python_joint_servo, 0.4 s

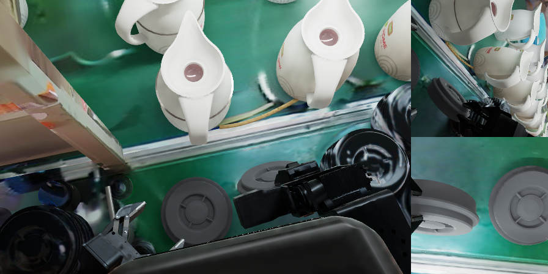R joints 7 -45 56 -137 70 60 79, 215 -158 141, 13 9 -99, 98 10 14, 21. L joints 46 57 -20 -142 20 15 -3, 194 73 215, 49 -73 -48, -81 -58 7, 82. Camera 149 9 938, 24 -5 -97, -20 -98 0
right.servo_j([0.117, -0.787, 0.981, -2.389, 1.216, 1.051, 1.382])
right.gripper.move(0.021)
left.servo_j([0.805, 0.986, -0.341, -2.483, 0.348, 0.269, -0.044])
left.gripper.move(0.082)

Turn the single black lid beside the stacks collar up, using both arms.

right.servo_j([-0.031, -0.779, 0.926, -2.382, 1.042, 0.938, 1.569])
right.gripper.move(0.000)
left.servo_j([0.729, 0.950, -0.433, -2.390, 0.260, 0.181, -0.132])
left.gripper.move(0.076)
